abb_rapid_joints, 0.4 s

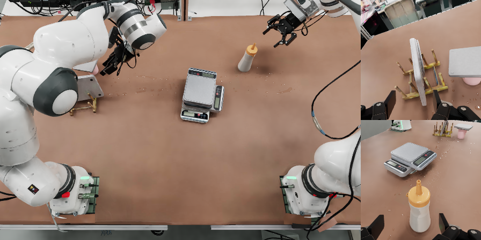R joints -31 59 44 -64 10 90 -116, 655 -401 188, -37 71 -60, 89 46 0, 84. L joints -38 31 3 -95 31 80 -124, 481 383 202, -22 80 -56, 94 2 -34, 60. Camera -90 33 1036, 36 0 -93, 0 -100 0
T_ROB_R: MoveAbsJ [-31.2,59.4,43.8,-64.5,10.4,89.5,-115.9], vmax, fine, tool0;
T_ROB_R: g_MoveTo 84.4;
T_ROB_L: MoveAbsJ [-37.7,30.9,3.0,-94.8,31.3,79.8,-124.0], vmax, fine, tool0;
T_ROB_L: g_MoveTo 59.8;

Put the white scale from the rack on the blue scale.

T_ROB_R: MoveAbsJ [-30.5,65.8,43.5,-60.8,11.7,89.3,-116.8], vmax, fine, tool0;
T_ROB_R: g_MoveTo 84.3;
T_ROB_L: MoveAbsJ [-38.9,35.6,5.8,-94.4,33.0,77.6,-135.6], vmax, fine, tool0;
T_ROB_L: g_MoveTo 60.3;
